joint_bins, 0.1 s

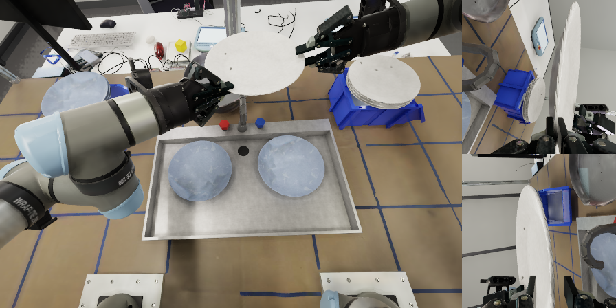R joints 73 -77 84 -62 -24 -35, 595 -161 390, 4 94 -33, -9 -32 -94, 32. L joints -96 -90 -124 7 48 -78, 515 9 390, 59 -74 -32, 30 -17 94, 7. Camera 227 -10 687, 41 4 -91, -2 -100 -6

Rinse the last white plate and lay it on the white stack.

128 128 128 128 128 128 1 128 128 128 128 128 128 0
